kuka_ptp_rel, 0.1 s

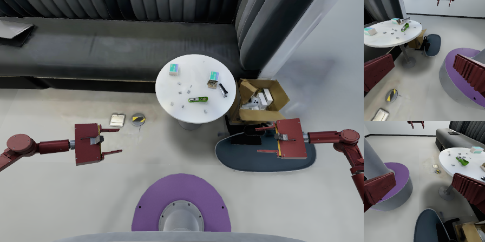R joints 117 -46 -97 -74 107 86 -102, 405 -353 127, 7 88 -47, 100 -8 1, 92. L joints 69 42 -57 -98 -108 42 87, 399 289 130, 23 -84 -49, -96 -26 -1, 92. Base. Head 0 69. Camera 225 -1 824, 36 0 -93, 0 -100 0

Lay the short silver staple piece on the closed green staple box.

SET_base({forward 5.0, left 0.1, turn_left -0.10})
